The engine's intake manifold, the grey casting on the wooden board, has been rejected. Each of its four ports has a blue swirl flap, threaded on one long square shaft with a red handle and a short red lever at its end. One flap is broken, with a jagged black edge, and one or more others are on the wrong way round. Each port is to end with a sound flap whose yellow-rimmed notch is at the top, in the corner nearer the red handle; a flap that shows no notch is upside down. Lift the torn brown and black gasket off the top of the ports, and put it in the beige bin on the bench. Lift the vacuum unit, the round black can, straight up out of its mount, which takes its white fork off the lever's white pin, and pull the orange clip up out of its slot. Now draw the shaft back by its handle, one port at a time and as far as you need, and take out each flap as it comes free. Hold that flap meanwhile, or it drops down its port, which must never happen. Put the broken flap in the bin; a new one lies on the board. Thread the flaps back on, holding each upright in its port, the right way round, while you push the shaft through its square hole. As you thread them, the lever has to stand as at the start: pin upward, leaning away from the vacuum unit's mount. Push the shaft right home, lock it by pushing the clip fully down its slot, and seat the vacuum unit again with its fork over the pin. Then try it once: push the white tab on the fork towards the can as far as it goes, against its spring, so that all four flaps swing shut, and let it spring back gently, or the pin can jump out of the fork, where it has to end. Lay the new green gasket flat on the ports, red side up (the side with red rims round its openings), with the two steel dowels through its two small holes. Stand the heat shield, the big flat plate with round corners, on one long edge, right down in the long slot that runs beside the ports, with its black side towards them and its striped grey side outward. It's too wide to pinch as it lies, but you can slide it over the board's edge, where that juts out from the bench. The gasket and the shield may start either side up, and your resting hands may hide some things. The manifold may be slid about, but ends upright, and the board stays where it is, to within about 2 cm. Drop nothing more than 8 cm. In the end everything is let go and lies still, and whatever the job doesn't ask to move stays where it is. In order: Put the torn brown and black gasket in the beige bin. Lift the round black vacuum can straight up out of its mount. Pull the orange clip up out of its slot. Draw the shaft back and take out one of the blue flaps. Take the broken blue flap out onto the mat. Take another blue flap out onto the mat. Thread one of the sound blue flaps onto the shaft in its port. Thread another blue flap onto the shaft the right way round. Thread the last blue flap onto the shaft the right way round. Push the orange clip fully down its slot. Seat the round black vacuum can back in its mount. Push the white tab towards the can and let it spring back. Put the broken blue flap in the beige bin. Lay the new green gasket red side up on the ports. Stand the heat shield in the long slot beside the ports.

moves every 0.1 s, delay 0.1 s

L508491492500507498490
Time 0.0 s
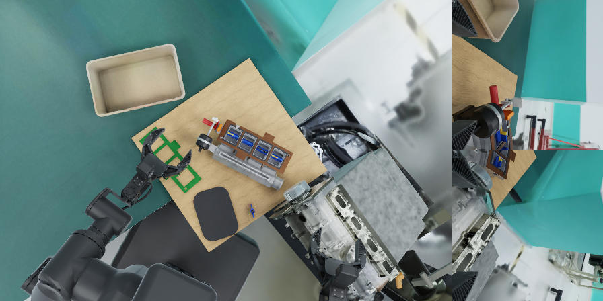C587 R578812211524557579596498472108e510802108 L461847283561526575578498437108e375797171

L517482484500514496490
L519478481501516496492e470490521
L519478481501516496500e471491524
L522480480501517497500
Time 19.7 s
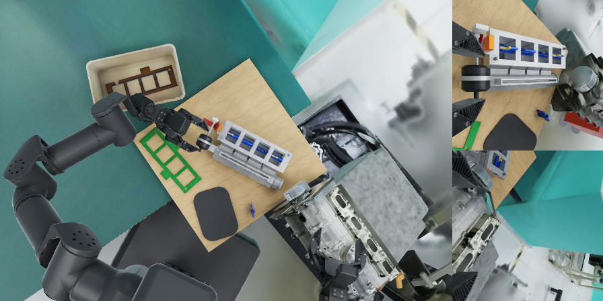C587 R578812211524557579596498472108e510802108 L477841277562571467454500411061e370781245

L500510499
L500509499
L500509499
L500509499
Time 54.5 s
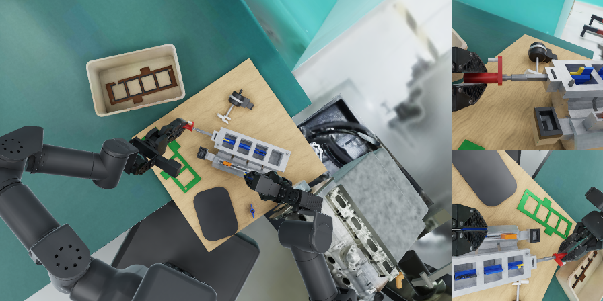C587 R511834247446581523537499593004e559789149 L460856292555566550475571434016e363757256

R473519480
R474521480
R474522481499501500497
R475523482
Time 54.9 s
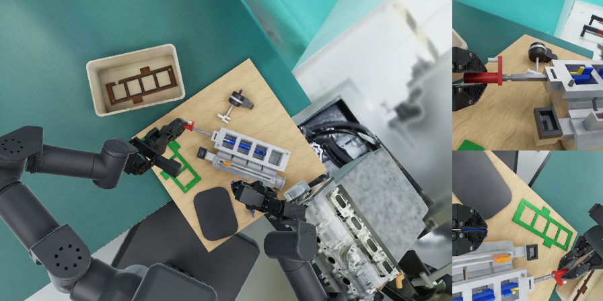C587 R501841240446581523539499592004e556792143 L460856292555566551475571434016e363757256

R475524482
R477526483
R485516489e489508490
R488516491e489507491
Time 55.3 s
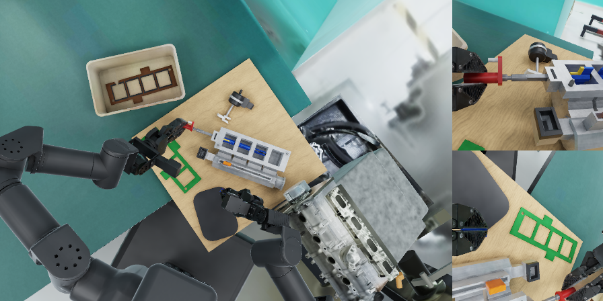C587 R493850234447581523539500592004e552796139 L460856292555566551475571434016e363757256

R489517493500501501497
R488519490
R492511493
R496510497
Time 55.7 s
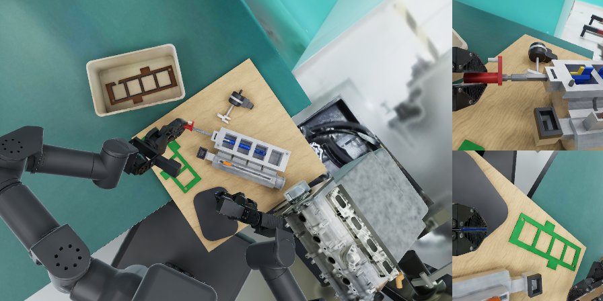C587 R489855232446581523540500592004e548798136 L460856292555566551475571434016e363757256

R499511500
R499513499
R499510498
R498508498
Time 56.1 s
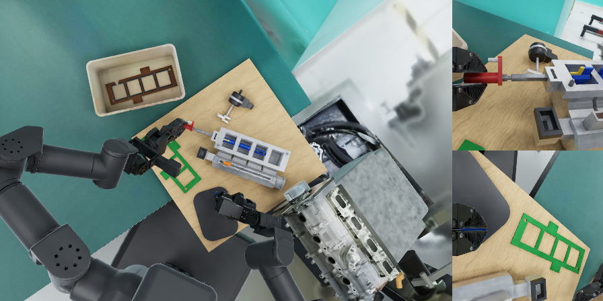C587 R488859232446581523540500592004e547798135 L460856292555566551475571434016e363757256

R498507499
R498507499
R499507499
R499507499
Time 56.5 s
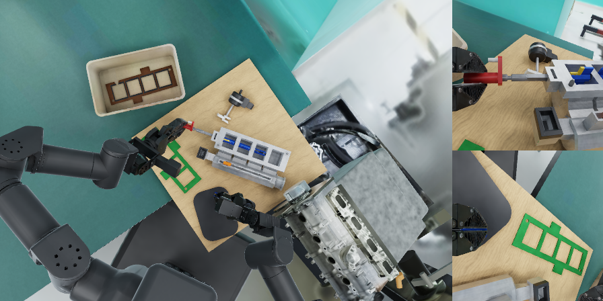C587 R488862231446581523540500592004e547799135 L460856292555566551475571434016e363757256

R499504499
R499502499
hold
hold
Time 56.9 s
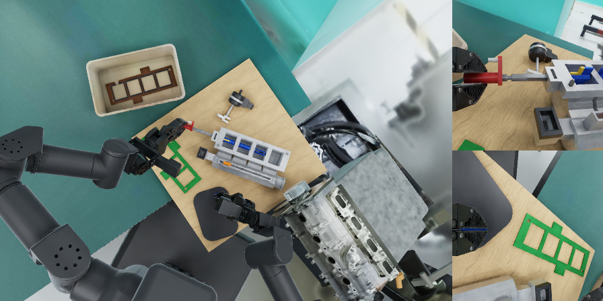C587 R488863231446581523540500592004e546799135 L460856292555566551475571434016e363757256

R499502500
R499503500
R500502499500501500516
R500501499500501500516
R500501500500500500513
